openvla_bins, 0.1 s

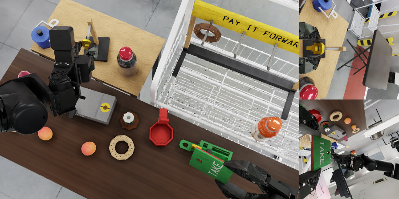R 156 161 729, -86 -44 26, 10 -65 -75, 72. L -181 -159 932, 5 -57 82, 100 6 -2, 25. Camera 985, 0 -29 -96

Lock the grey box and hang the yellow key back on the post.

128 128 128 128 128 128 158 128 127 128 128 128 128 33
